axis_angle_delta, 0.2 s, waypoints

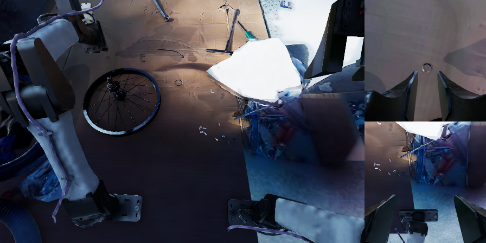R 274 -276 312, 49 0 -87, -2 -100 -2, 87. L 591 371 58, 68 16 -72, 23 -97 0, 29. Camera 59 0 559, 39 3 -92, 4 -100 -1

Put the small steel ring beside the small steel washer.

right position: 0.0 0.0 0.0
left position: -0.2 0.3 -3.0; rotation: -0.20 0.96 0.19 2.1; gripper: 3.0
